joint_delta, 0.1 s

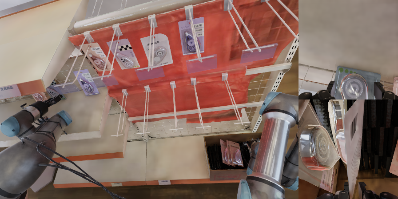R joints 61 1 116 -238 -82 -19, 490 -383 194, 51 -13 -85, 14 99 -7, 19. L joints 126 -65 101 -181 -122 10, 603 731 835, 87 -2 -49, -7 98 -17, 70. Camera -1 -4 1478, 59 21 -78, 1 -97 -26

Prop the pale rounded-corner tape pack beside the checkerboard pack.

R522500499499487523481 L506486507507496503501
